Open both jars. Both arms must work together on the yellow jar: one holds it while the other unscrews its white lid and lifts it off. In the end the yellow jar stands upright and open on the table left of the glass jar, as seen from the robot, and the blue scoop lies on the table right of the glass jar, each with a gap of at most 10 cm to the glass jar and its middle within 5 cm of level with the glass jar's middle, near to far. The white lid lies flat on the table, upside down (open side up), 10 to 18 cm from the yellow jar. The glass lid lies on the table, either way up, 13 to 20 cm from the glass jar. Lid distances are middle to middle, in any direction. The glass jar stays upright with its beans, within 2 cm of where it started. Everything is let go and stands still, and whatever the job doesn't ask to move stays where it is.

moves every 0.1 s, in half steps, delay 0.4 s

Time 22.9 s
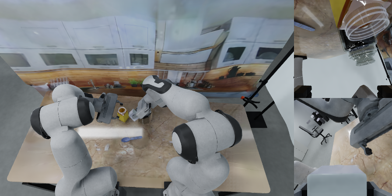C555 R479727377424551460501563578053e546628307 L458746395597521485521474594078e422641331

R530558464462526542490 L541476408523470489500
R525558471462524540490 L540478412524470491500
R517556477466522538490 L534480420522472493500
R509552482472518531490 L527482433520476495500
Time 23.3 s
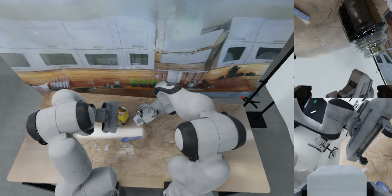C555 R486732370412531464499575566053e552629309 L467745382599513500504465593078e425635323

R501542488479512521490 L521482443516480497500
R497536490485508513490 L516482455516484497500
R496530492488504507490 L514480463514486497500
R496528492492502502490 L512480469512488497500
